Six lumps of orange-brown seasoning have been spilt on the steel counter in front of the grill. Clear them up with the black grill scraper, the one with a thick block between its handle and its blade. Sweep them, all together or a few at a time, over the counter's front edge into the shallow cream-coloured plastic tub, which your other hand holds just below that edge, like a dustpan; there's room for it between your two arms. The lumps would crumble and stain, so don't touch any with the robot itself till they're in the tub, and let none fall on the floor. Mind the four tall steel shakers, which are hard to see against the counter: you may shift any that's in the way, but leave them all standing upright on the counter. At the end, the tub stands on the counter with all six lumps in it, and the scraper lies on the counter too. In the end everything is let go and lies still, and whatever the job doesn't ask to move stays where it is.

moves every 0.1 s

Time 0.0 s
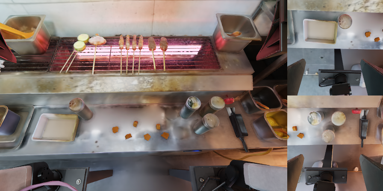C561 R578557310498588548600501503087 L412558304499589546600498506087

R507513497500500500477 L493512498500500499460
R515525493500500500477 L487525496500501499460
R519531489501499500487 L482530495501501499474
R518528487503497500500 L483529493503503498500
R517526487504496500500 L484529493504504498500
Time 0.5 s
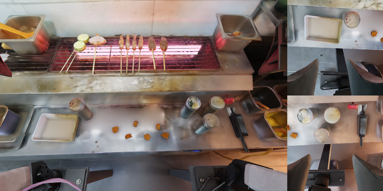C561 R586570307499589545600501500065 L405571302498590543600497509045

R515525489503496500500 L485528494504505497500
R515526490503495500500 L486529495504506497500
R515527491503495500500 L485529496505506497500
R515526490504495500500 L485529496505506498500
R515526491504495500500 L485529496505506498500
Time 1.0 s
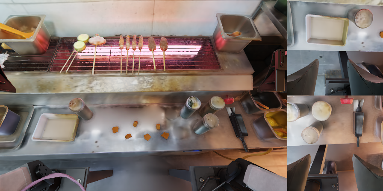C561 R594584302499589545600502499065 L397586299502590543600494508045

R515526491504495500500 L485530497505506498500
R515526492504495500500 L484530497505506498500
R515527492504495500500 L484531497505506498500
R515528493504495499500 L483533497504506497500
R515528493504495499500 L483535498503505497500
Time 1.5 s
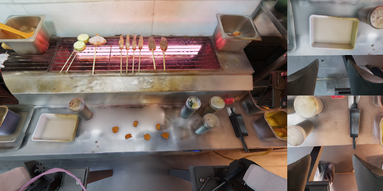C561 R602599298499589546600502499065 L389601296505589545600492506045

R516528493504495499500 L483536498503505496500
R517529493503495500500 L483535498504505497500
R517531493503495500500 L483535498504505497500
R517534493502495501500 L484535498504506497500
R517535493502495501500 L484536498504505497500
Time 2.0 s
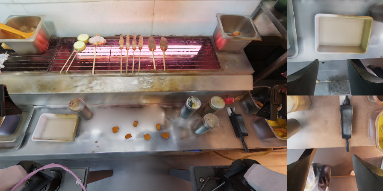C561 R611613294499588547600501500065 L380617293508589546599489504045

R517535494502495501500 L483536498504505497500
R514536495502495501500 L485537498504505497500
R512537496503495501500 L486538499504505497500
R511537496503496501500 L487538499504504497500
R507538498502496501500 L490539500504504497500
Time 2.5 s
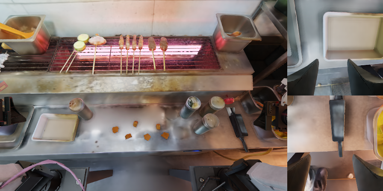C561 R618628291499588547600501501065 L374632292511588546599487501045

R504539501502496501500 L494540501503503498500
R501538503502497502500 L497538501503503498500
R499526502502497502500 L499526501503502498500
R497521502502498502500 L500517501503501498500
R499518505502498501500 L499511503504501499500
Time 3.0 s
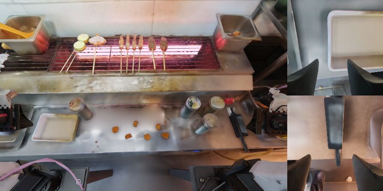C561 R620642291499588548600500502065 L371646291513588546599486500045

R498519504 L500511504504501498500
R496517503 L501511503503501498500
R496513504 L501509503503501498500
R497510504 L500507503503501499500
R497509504 L500506503504501499500
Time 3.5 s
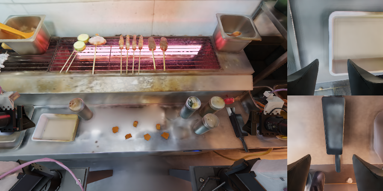C561 R621649291498588547600501502065 L371649291513588546599486499045

R497509504 L500506503504501499500
R497509504 L501506502503501498500
R496509504 L501505502503501498500
R496506504 L501503503503500499500
R496503504 L500502504504500499500
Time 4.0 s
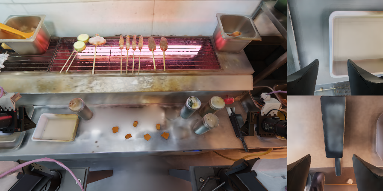C561 R621652291498588547600501502065 L371651291513588546599486499045

R497501504 L500501503503500499500
R497500505 L501501503503500498500
R497500504 L501501503503500498500
R497500504 L500501503503500498500
R497500504 L500500503503500499500
